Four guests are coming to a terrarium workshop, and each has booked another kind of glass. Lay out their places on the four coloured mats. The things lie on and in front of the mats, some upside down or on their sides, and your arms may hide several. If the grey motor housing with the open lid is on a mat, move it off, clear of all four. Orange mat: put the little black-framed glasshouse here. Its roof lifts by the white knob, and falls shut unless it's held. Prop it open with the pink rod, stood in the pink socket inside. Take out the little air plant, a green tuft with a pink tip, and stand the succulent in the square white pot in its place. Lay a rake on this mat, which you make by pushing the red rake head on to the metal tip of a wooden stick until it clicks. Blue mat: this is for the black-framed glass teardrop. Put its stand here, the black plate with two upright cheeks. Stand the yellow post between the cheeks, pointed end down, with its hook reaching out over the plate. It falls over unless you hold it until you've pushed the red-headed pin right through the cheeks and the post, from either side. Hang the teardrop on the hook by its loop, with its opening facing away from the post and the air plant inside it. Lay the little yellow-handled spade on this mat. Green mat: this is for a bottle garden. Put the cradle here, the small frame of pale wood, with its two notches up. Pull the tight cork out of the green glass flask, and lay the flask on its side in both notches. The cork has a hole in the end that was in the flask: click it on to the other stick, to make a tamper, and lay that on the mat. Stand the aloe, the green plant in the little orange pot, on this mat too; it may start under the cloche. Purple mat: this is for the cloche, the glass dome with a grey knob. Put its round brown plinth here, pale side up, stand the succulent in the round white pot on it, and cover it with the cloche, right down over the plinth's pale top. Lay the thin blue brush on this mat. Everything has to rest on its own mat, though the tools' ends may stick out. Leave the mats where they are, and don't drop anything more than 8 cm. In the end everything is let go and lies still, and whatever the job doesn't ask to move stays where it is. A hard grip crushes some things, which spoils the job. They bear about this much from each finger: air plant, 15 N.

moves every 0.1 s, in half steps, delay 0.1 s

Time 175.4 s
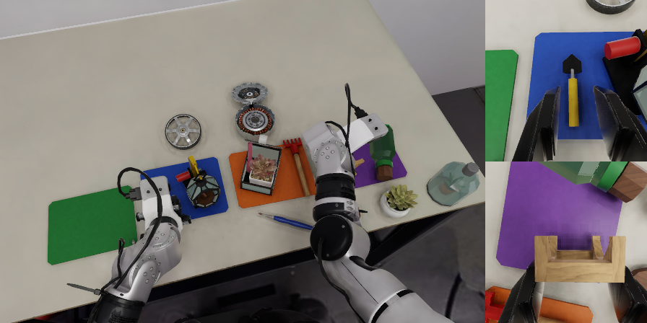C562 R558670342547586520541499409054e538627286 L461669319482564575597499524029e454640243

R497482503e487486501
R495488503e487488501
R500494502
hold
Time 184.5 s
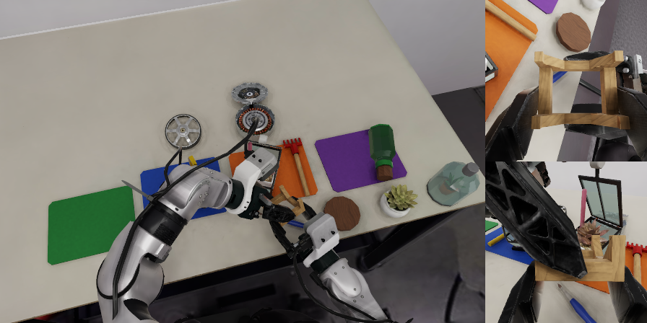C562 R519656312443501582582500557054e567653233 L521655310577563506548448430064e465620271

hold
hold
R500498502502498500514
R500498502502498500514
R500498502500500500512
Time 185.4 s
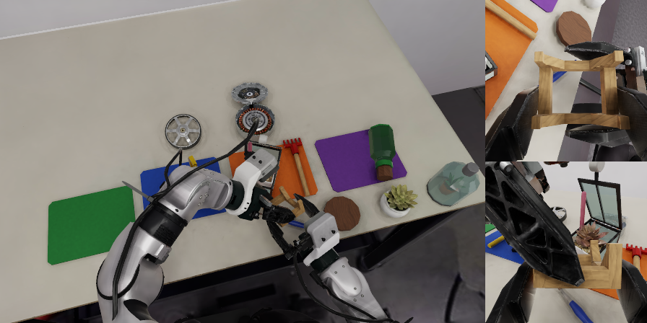C562 R519656313443501582582500557066e567653232 L521656309577564506548448430064e465620271

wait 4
R509500488
R518500475
R522496466
R522492466
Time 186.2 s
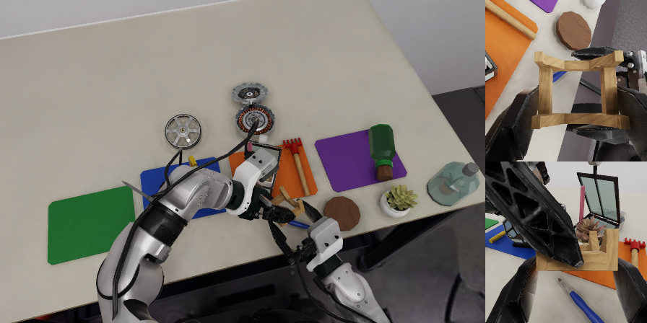C562 R521657309443503582582500557066e569651229 L521656309577564506548448430064e465620271

R524492467
R526492469
R548488478496504499500 L476504488502488502490
R569486487486508497500 L450508476505474507490
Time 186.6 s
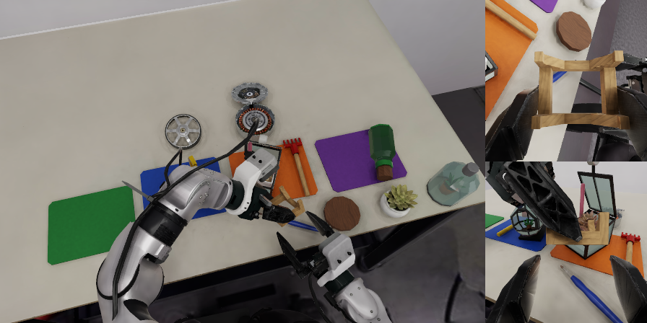C562 R528656303444504583583501556066e573647223 L517657309575566510553450432064e462622268

R563486494484508496500 L455502473505476505490
R564490508481510496496 L459494474507478506490
R571492520475514494500 L452498477507474506490
R571498522475514494500 L448502476505474505490
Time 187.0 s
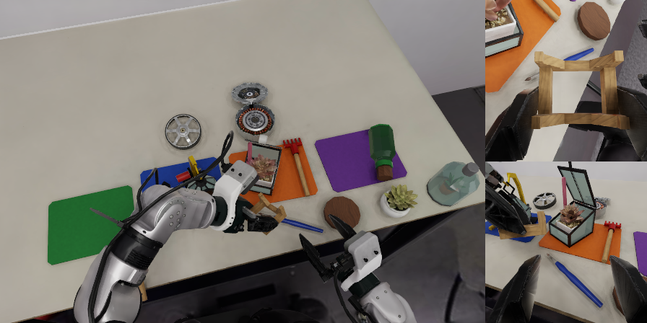C562 R537654304448514584585504552063e578644221 L509659305569569523565454440064e455625261

R569500530472516496500 L446498477505474505490
R569502538471518493500 L437500477505472507490
R561502537473516494500 L437502479505474507490
R559504536471514493493 L440498482507476506490
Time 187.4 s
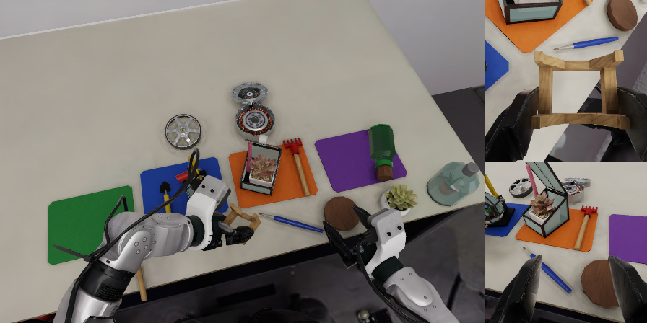C562 R548654310457531585590509543062e584643228 L496660301560572536578460452064e448627249

R559504538471516493493 L434498485506474508490
R559504540471516493495 L429502486504472509490
R559508538469516493500e534480567 L429500488504472509490e483498447
R559508538467516492500e533472569 L425500489504472509490e487498448
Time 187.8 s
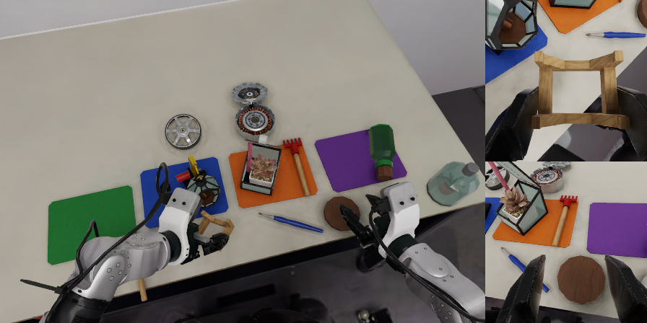C562 R555655316463544582593511536056e588642238 L485661299550574545586465463064e444626241

R557504538469516493500 L419500488504472509490
R552504534470516495495 L412500490503472513490
R550504532471516493495 L413498494503472513490
R550504534471516493500 L413498494503472513490
